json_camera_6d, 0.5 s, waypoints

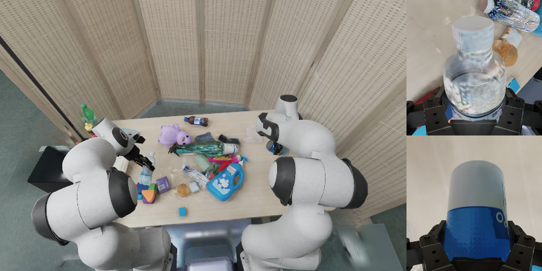R 380 64 1130, 8 67 74, -17 74 -65, 62. L -277 161 1078, 48 65 60, 75 5 -66, 55. Camera 1151, -2 -55 -83
{"right": {"position": [0.380, 0.064, 1.130], "rotation": [0.983, 0.072, -0.169, -0.167, 0.737, -0.655], "gripper": 0.062}, "left": {"position": [-0.277, 0.161, 1.078], "rotation": [0.458, -0.762, 0.458, 0.750, 0.054, -0.660], "gripper": 0.055}}

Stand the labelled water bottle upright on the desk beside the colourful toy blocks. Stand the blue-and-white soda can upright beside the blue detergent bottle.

{"right": {"position": [0.341, 0.158, 1.049], "rotation": [0.903, 0.200, 0.381, 0.111, 0.747, -0.656], "gripper": 0.022}, "left": {"position": [-0.289, 0.225, 1.008], "rotation": [0.593, -0.778, -0.208, 0.319, 0.464, -0.826], "gripper": 0.015}}
